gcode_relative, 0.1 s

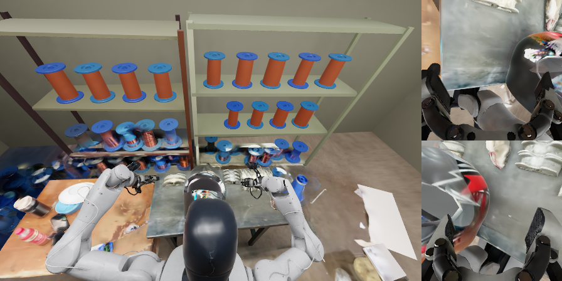R 475 -195 233, 41 62 -67, 34 -79 -52, 101. L 418 359 250, 35 -32 -88, 34 -83 44, 116. Camera -47 -3 1123, 70 1 -71, 5 -100 3

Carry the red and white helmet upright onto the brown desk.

T1 G91 G1 X-5.4 Y2.8 Z-2.1 A1.6 B1.6 C1.2 S100.1
T2 G91 G1 X4.5 Y-6.2 Z-1.0 A-1.6 B3.1 C2.3 S115.5
